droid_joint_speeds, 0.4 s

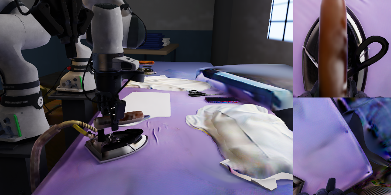R joints -22 -34 -21 -146 -15 124 -4, 302 -610 337, 15 -14 -98, -51 -86 5, 0. L joints -59 49 -8 -75 7 123 -112, 314 -370 87, 0 0 -100, 68 -73 0, 47. Camera 491 -1085 390, -9 96 -28, 100 9 0

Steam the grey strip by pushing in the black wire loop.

[0.00, 0.00, 0.00, 0.00, 0.00, 0.00, 0.00, 1.00, 0.02, -0.12, -0.01, 0.01, -0.04, -0.13, 0.03, 0.21]
